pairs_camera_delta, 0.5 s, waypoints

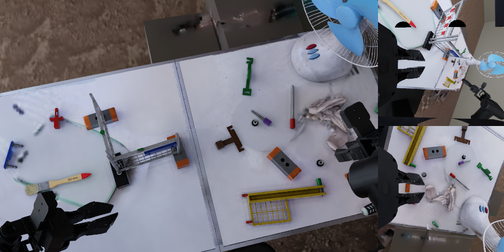R 432 67 1091, -2 7 100, 87 -50 5, 26. L -199 220 993, 70 -10 71, 57 67 -47, 20. Camera 1112, 0 -34 -94

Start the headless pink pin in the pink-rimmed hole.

R: position x=+88 y=-9 z=+17 rotation rx=-16.0 ry=+4.5 rz=+15.0 grip=+1 | L: position x=+0 y=+0 z=+0 rotation rx=-0.1 ry=+0.0 rz=+0.0 grip=+1
